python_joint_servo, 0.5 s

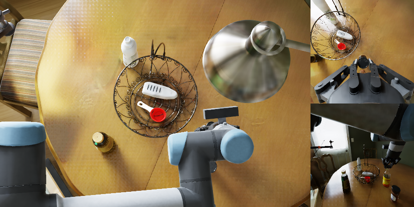R joints -242 -66 84 -107 -72 -91, 489 -468 221, 27 16 -95, 49 -87 -1, 33. Camera 255 -371 1282, 22 9 -97, 39 -92 0
arm.servo_j([-4.223, -1.151, 1.465, -1.872, -1.253, -1.595])
arm.gripper.move(0.033)

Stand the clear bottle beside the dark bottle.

arm.servo_j([-4.276, -1.375, 1.703, -1.868, -1.254, -1.651])
arm.gripper.move(0.000)
